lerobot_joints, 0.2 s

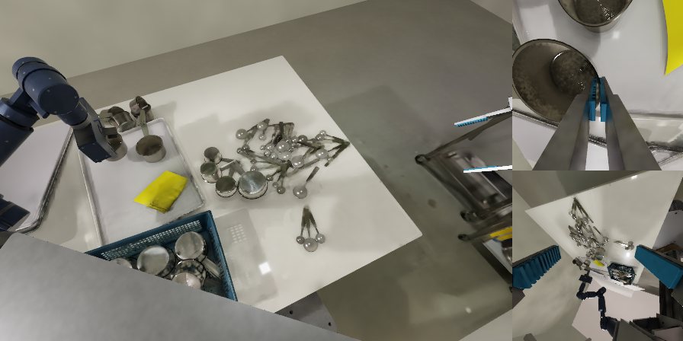R joints 158 -68 66 73 80 -105 -79, 551 -320 296, 9 66 -75, -87 -32 -39, 92. L joints -100 -52 105 -114 -38 108 19, 439 563 87, 4 4 -100, -72 -69 -6, 4. Torso joints 551. Base. Head 15 60. Camera 152 21 709, 48 14 -87, 27 -96 -1
{"right_j1.pos": 158.5, "right_j2.pos": -67.9, "right_j3.pos": 66.1, "right_j4.pos": 73.2, "right_j5.pos": 80.2, "right_j6.pos": -105.4, "right_j7.pos": -79.2, "right_grip.pos": 100, "left_j1.pos": -100.0, "left_j2.pos": -52.0, "left_j3.pos": 104.9, "left_j4.pos": -114.4, "left_j5.pos": -38.5, "left_j6.pos": 108.2, "left_j7.pos": 19.2, "left_grip.pos": 5, "t1.pos": 550.9, "forward.pos": 0.0, "left.pos": 0.0, "turn_left.pos": 0.0, "pan.pos": 15.0, "tilt.pos": 60.0}

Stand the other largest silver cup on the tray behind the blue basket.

{"right_j1.pos": 158.5, "right_j2.pos": -67.9, "right_j3.pos": 66.1, "right_j4.pos": 73.2, "right_j5.pos": 80.2, "right_j6.pos": -105.5, "right_j7.pos": -79.2, "right_grip.pos": 100, "left_j1.pos": -97.3, "left_j2.pos": -52.5, "left_j3.pos": 104.1, "left_j4.pos": -116.0, "left_j5.pos": -39.0, "left_j6.pos": 108.3, "left_j7.pos": 18.4, "left_grip.pos": 0, "t1.pos": 550.9, "forward.pos": -0.1, "left.pos": -0.2, "turn_left.pos": 0.0, "pan.pos": 14.9, "tilt.pos": 59.8}
